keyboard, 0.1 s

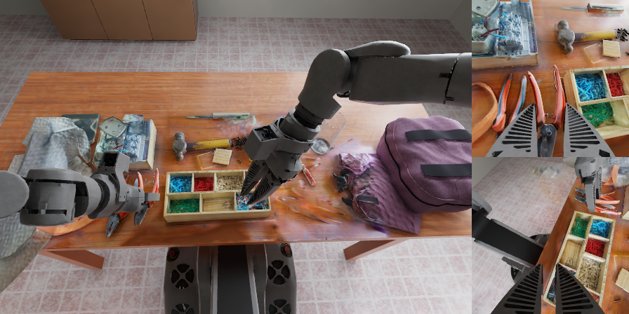R 51 578 239, -39 87 -30, -42 12 90, 23. L -232 682 277, 12 92 37, 99 -10 -7, 53. Camera 742, 3 85 52, 100 -3 0

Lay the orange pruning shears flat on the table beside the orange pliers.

L> x41
